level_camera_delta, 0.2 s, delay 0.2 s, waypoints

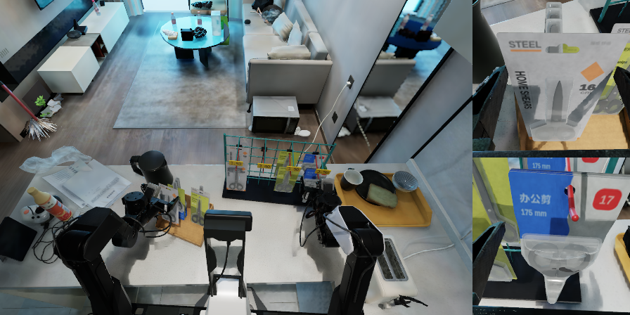R 327 782 495, 11 19 98, 99 0 -11, 100. L -264 824 455, 33 45 83, 93 -1 -36, 87. Camera 1051, 1 79 62, 100 -1 0

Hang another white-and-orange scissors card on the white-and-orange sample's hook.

R499499496500500500501 L504477490503500501460
